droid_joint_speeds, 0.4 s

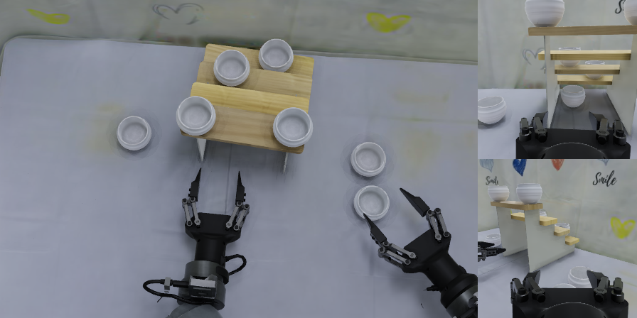R joints 85 -63 -128 92 24 12 -52, 389 -303 97, 77 58 -26, 60 -80 0, 76. L joints 63 -76 27 -87 -15 -5 -53, 437 -26 58, 97 -5 -23, -5 -100 0, 66. Camera 118 -74 1355, 26 1 -97, 5 -100 0

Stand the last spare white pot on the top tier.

[0.00, 0.00, 0.00, 0.00, 0.00, 0.00, 0.00, 0.14, -0.06, -0.04, 0.04, 0.09, -0.10, 0.00, -0.05, 0.26]
